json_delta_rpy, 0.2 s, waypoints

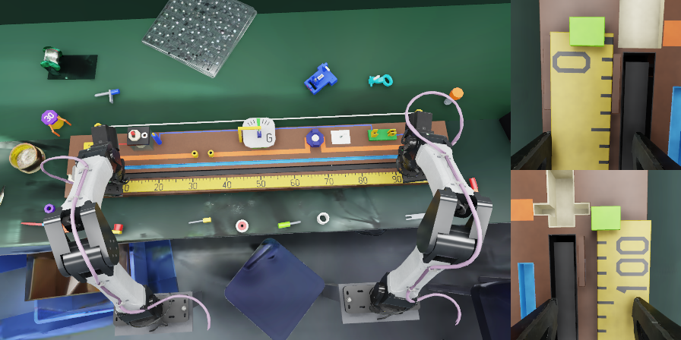R 350 -448 49, -1 -36 -93, -100 1 0, 48. L 352 435 42, -2 34 -94, 100 0 -2, 48. Camera 81 24 1084, 27 -1 -96, -5 -100 0

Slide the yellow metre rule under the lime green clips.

{"right": {"position": {"x": -6.3, "y": -0.1, "z": 19.0}, "rotation": {"roll": 0.8, "pitch": -0.6, "yaw": 0.3}}, "left": {"position": {"x": 4.7, "y": 0.8, "z": 0.8}, "rotation": {"roll": 0.3, "pitch": -1.5, "yaw": -0.4}, "grip": 0.53}}
